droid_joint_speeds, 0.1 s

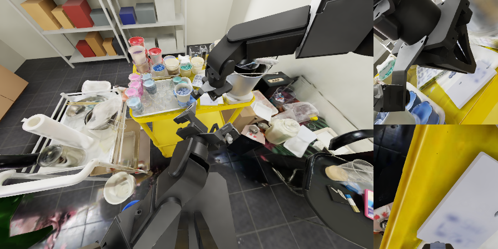R joints -92 23 112 -87 -64 50 63, 543 -100 50, 7 -11 -99, 87 50 1, 8. L joints -10 0 -47 134 -47 -12 -49, 397 -33 132, 93 -33 -16, -36 -70 -62, 99. Torso joints 80. Base. Camera 219 26 408, 48 -1 -88, -3 -100 0

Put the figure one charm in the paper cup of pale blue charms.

[-0.23, -0.18, -0.03, -0.01, -0.42, 0.20, 0.05, 0.94, 0.00, 0.00, 0.00, 0.00, 0.00, 0.00, 0.00, 0.01, 0.000, 0.000, 0.000, 0.00]
